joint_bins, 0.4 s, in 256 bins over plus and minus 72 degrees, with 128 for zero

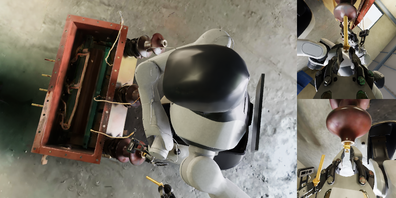R joints -4 -115 -21 -86 130 40 -59, 188 243 875, 22 26 -94, -21 -93 -31, 16. L joints 162 -63 -138 -107 -50 7 -79, 90 376 954, 53 -75 -40, 68 9 73, 16. Camera 198 162 2134, 3 -17 -99, -98 -18 0

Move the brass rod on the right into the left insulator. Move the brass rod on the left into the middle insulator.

128 129 128 128 127 127 129 0 128 128 128 128 128 128 128 0
